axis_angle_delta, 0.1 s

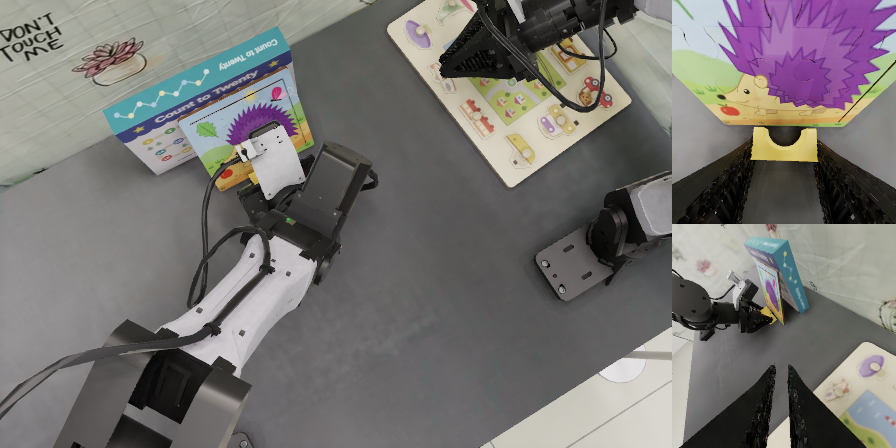R 274 -214 138, 24 80 -55, 73 -52 -44, 16. L 289 24 21, 64 -3 -77, -4 -100 0, 58. Camera 66 62 801, 17 -10 -98, -50 -86 0

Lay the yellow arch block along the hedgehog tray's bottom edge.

right position: 0.0 0.0 0.0; rotation: 0.34 0.93 0.12 0.1; gripper: 1.6
left position: 0.7 0.2 1.0; rotation: -0.15 -0.77 0.62 3.2; gripper: 4.0
